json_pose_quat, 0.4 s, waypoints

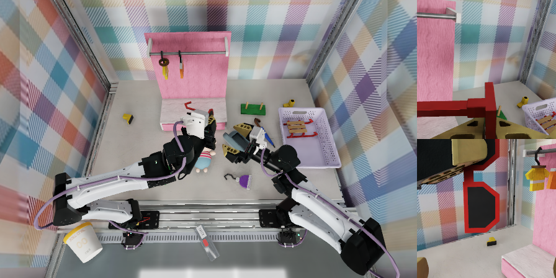R 209 -75 315, 49 86 16, 87 -50 -1, 79. L 237 -6 390, 90 -44 -2, -43 -89 15, 4. Camera -161 1 954, 50 0 -87, -1 -100 -1
{"right": {"position": [0.209, -0.075, 0.315], "rotation": [0.385, -0.561, -0.321, -0.659], "gripper": 0.079}, "left": {"position": [0.237, -0.006, 0.390], "rotation": [0.206, 0.706, -0.109, 0.668], "gripper": 0.004}}

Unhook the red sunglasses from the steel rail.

{"right": {"position": [0.212, -0.067, 0.324], "rotation": [0.386, -0.554, -0.324, -0.662], "gripper": 0.080}, "left": {"position": [0.237, -0.008, 0.388], "rotation": [0.203, 0.708, -0.111, 0.667], "gripper": 0.000}}
